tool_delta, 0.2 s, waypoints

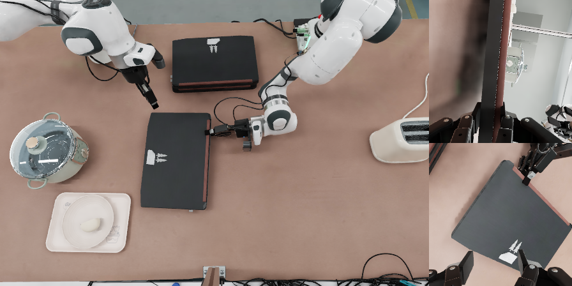R -238 806 448, 20 93 -30, 52 -36 -77, 63. L -44 985 399, -99 11 -10, -9 -98 -18, 29. Camera 1052, -2 94 34, 100 2 0

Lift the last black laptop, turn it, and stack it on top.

R494494520517509496501 L486523489495495493471
